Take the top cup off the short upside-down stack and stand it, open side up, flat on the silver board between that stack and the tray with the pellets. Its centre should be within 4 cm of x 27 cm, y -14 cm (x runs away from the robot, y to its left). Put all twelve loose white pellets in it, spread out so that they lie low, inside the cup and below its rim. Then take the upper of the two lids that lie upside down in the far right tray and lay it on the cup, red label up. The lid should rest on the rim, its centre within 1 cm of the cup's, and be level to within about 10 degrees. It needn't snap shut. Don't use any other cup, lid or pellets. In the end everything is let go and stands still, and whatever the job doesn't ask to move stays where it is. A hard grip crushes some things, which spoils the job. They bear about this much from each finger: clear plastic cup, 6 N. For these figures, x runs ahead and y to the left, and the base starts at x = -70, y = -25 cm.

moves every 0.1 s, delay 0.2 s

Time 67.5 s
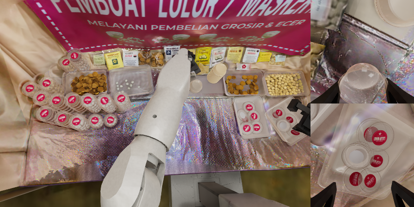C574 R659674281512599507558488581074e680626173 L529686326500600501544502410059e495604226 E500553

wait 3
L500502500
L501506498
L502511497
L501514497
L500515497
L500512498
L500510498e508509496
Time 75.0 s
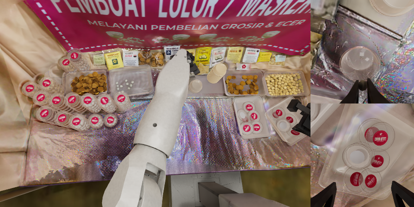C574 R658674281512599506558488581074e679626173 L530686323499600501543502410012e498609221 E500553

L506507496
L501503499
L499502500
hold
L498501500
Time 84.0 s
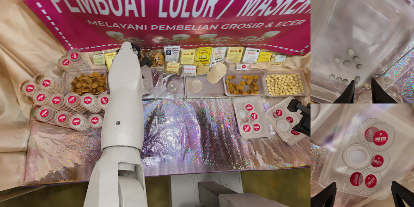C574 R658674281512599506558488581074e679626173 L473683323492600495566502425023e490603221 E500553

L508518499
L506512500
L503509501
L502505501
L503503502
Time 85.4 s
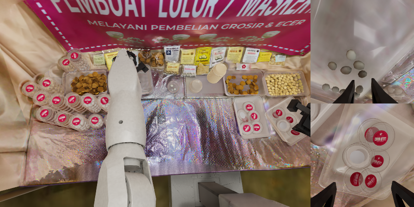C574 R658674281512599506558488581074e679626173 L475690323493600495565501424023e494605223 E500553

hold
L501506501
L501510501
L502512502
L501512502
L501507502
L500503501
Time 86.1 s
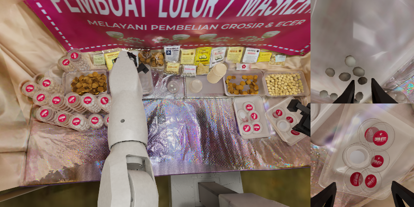C574 R658674281512599506558488581074e679626173 L475694323493600495565501424023e495605224 E500553

hold
hold
L500501501500499500495
L500502501500499500495
L500502500500500500495
L500501500500500500495
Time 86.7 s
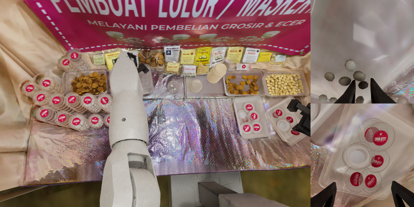C574 R658674281512599506558488581074e679626173 L475694323493600495565500424018e496606225 E500553

L500501499500500500495
L499501500500500500495
L499500501500500500495
L499498503500500500495
L501486502500500500495
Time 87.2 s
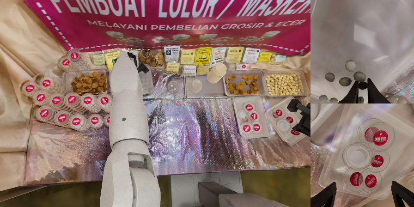C574 R658674281512599506558488581074e679626173 L475694324493600495565500424012e495605225 E500553

L503474501500500500509
L519464500
L531461498501502500500
L551476496502505499500
L564494494502507498500
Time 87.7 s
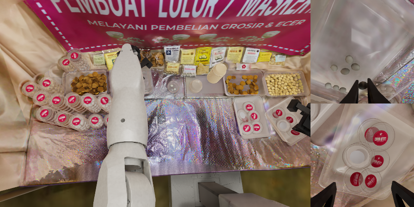C574 R658674281512599506558488581074e679626173 L485678325494600496565501424012e494606222 E500553

L573507492501508497500e524520491
L576511492500508496500e530522494
L567519494501507496500
L554525496501507496500
L535523498502505498500
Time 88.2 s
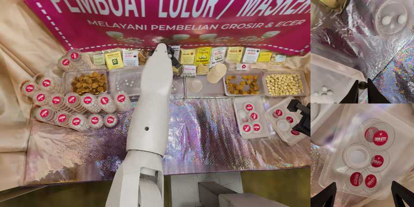C574 R658674281512599506558488581074e679626173 L515681324498600498555500417012e500611219 E500553

L523520496500503499500
L510512497e515509497
L502505500e510507498
L501502500
L503503498
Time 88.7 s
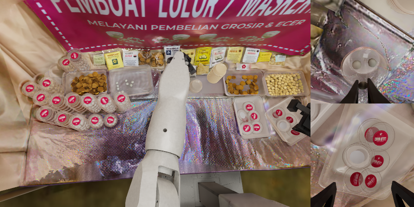C574 R658674281512599506558488581074e679626173 L524687324499600501552501414012e508615218 E500553

L502502499
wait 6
L501501499
L503501498
L503501498500500500514
L502502498500500500509e508506496
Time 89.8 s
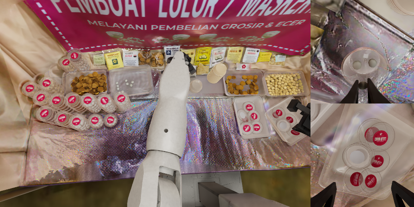C574 R658674281512599506558488581074e679626173 L526687323500600500551500414015e510616218 E500553

L493491500500496500500e504505496
L489482502500493499500
L465479507501489500500
L438480513501486501500
L419488515501484502500
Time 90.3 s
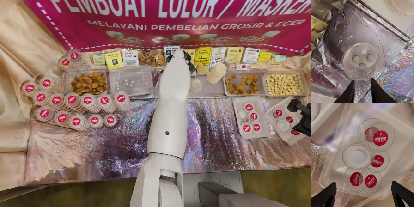C574 R658674281512599506558488581074e679626173 L523682324502600499557499418022e509615218 E500553

L418495516500483502500
L429507514500486501500e497492518
L438513513500489500500e503493522
L463522509500494500500
L483527506
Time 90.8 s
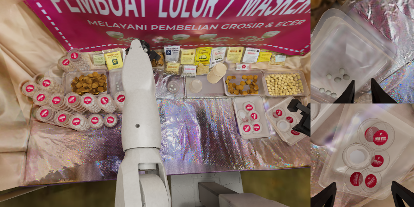C574 R658674281512599506558488581074e679626173 L483680329499600501577501436022e504611223 E500553

L499522504
L503515502
L501509502
L500506504
L500503503
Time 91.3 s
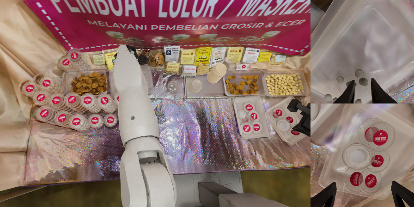C574 R658674281512599506558488581074e679626173 L479690330500600500578500437022e506610228 E500553

L500502502
hold
hold
hold
hold
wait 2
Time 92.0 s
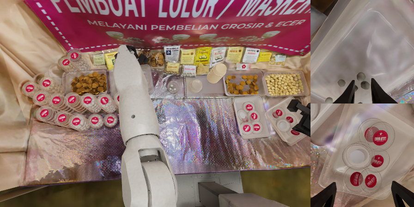C574 R658674281512599506558488581074e679626173 L479690331500600500578500437022e507609229 E500553

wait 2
L500502501
L498504502
L499504502
L500504501
L501506500
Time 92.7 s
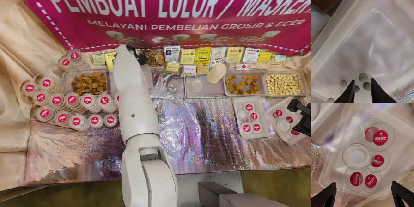C574 R658674281512599506558488581074e679626173 L479691331499600500578501437022e507609230 E500553

L501509499
L501510499
L501509500
L501506501
L501503501
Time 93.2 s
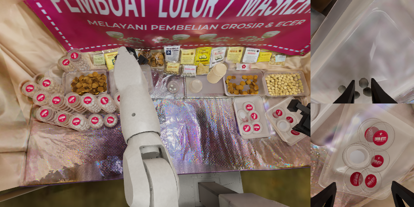C574 R658674281512599506558488581074e679626173 L479694331499600500578501437022e508609231 E500553

hold
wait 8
L500501500500501500495
L500502499500501500495
L499501499500500500495
L499500500500500500495
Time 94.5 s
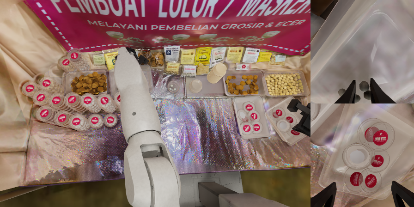C574 R658674281512599506558488581074e679626173 L479694332500600501577501437017e509609232 E500553

L499500501500500500495
L499501500500500500495
L499499501500500500495
L500498503500500500495
L501486501500500500495
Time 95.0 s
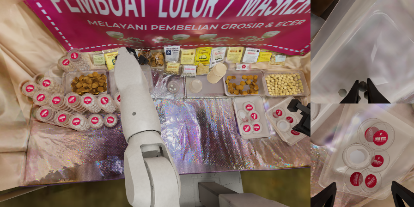C574 R658674281512599506558488581074e679626173 L479694332500600501577501437012e508609231 E500553

L502473500500500500509
L519463497500502501500
L533462493500504502500
L556479490500509501500e509516478
L570497489500513500500e521519483
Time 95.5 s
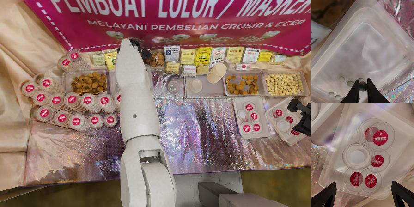C574 R658674281512599506558488581074e679626173 L487679332500600500576500435012e507611227 E500553

L579509489500515499500
L582511487499515498500
L565516491500513499500
L552522495500512500500
L535523497500508501500
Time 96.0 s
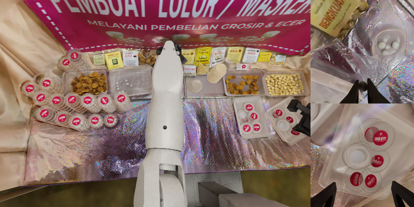C574 R658674281512599506558488581074e679626173 L522681328501600500559499419012e515616221 E500553

L525519497500506500500
L512510499
L503505500e508504499
L498502500e505503499
L499502500
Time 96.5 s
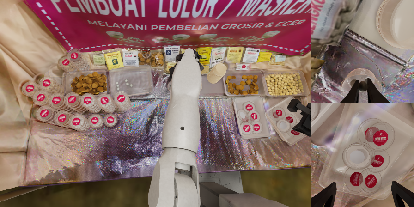C574 R658674281512599506558488581074e679626173 L533687328500600501551500414012e522619220 E500553

L504504498
L503503498
L501502499
hold
hold
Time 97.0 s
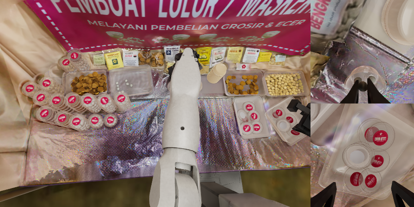C574 R658674281512599506558488581074e679626173 L532687328500600501551501414012e522619221 E500553

hold
L500501500500500500514
L500501500500500500510
L494494501500495500505
L488486502500490500500
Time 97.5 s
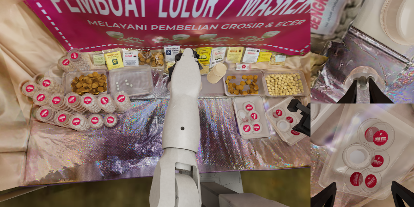C574 R658674281512599506558488581074e679626173 L533687327500600500552500414022e522619220 E500553

L465479505500483501500
L447476508501480501500e490498502
L428483510501477502500e490497505
L427493510501477502500
L440501507500479500500
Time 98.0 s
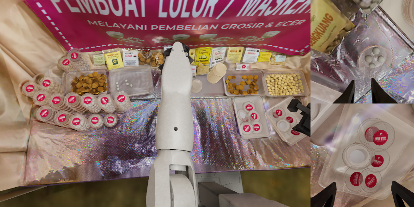C574 R658674281512599506558488581074e679626173 L511678330500600501576501435022e519618222 E500553

L443501507500480500500
L456500506500485500500e504496515
L464497507500489501500e508497515
L486499506500494500500
L506501505
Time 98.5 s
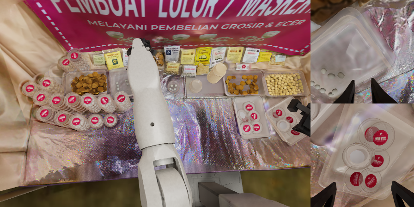C574 R658674281512599506558488581074e679626173 L486678330499600500591501459022e517615226 E500553

L506502502
hold
hold
hold
hold
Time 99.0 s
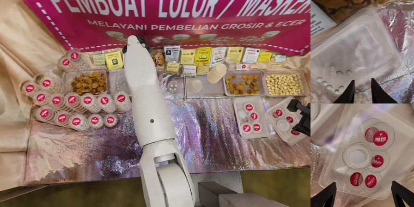C574 R658674281512599506558488581074e679626173 L488678331500600500591500459022e518614228 E500553

hold
L491503498
L484505495
L475510492
L467513489e502502500
L476518491e510503503
L492522496
L513520501
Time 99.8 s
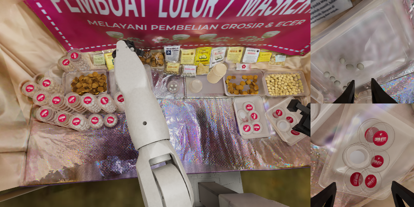C574 R658674281512599506557488581074e679626173 L474683326498600500592502461022e519614228 E500553

L511513502
L502507503e514502506
L499506503e514501507
L502504504
L508503503
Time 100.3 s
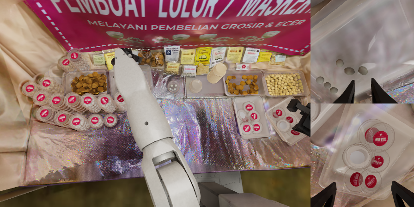C574 R658674281512599506557488581074e679626173 L475688326499600500592501461022e522615230 E500553

L504502501
hold
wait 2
L501505499
L503509497501501501500
L503513497
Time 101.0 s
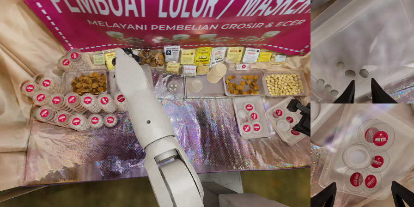C574 R658674281511599506557488581074e679626173 L477689327500600500591500460022e524615231 E500553

L504515497e511502504
L502512498e511500507
L503509500
L504504503
L502502503
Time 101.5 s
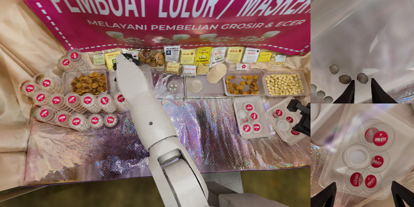C574 R658674281511599506557488581074e679626173 L477694325499600500591501459022e527615231 E500553

L501502501
L501502501
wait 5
L500502501500500500495
L500502502500500500495
L500501501500500500495
L501501500500500500495
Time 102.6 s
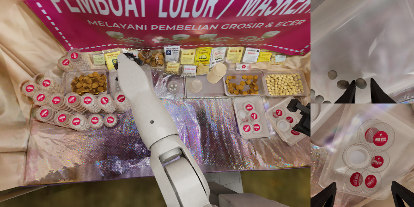C574 R658674281511599506557488581074e679626173 L478694326499600501591501459018e528615232 E500553

L501501500500500500495e507500504
L500502499499500500495e509500505
L503500502499500499495
L503498504500500499495
L499486500500500500509
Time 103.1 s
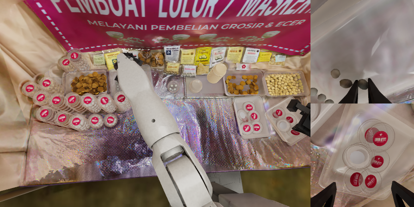C574 R658674281511599506557488581074e679626173 L478694326499600500591501459013e529615233 E500553

L498475496
L514465494501503502500
L530463490500506502500e522516478
L550480487500514501500e530517475
L567497489500521500500
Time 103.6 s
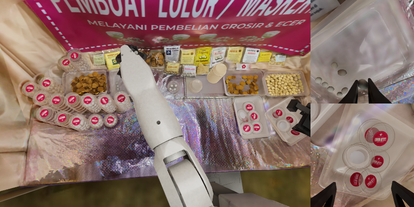C574 R658674281511599506557488581074e679626173 L487678326498600501588502452014e534618227 E500553

L574509485499524499500
L568511483499524500500
L551518486499521501500
L540525489499519501500e505507484
L524524492500513501500e498505490
